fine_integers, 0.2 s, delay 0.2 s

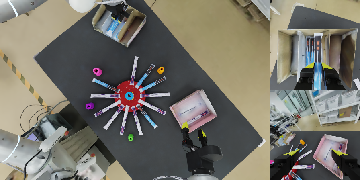R 704 -264 201, 56 53 -64, 37 -85 -37, 85. L 791 355 94, 0 -1 -100, 33 -94 1, 16. Camera 601 -7 845, 3 4 -100, 77 -64 0
70396,-26353,20082,-24470,-3083,-9311,8500,79085,35467,9449,30903,5296,-50,1623

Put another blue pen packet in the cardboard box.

70396,-26353,20082,-24470,-3083,-9311,8500,79892,36149,9021,30890,5306,-23,0
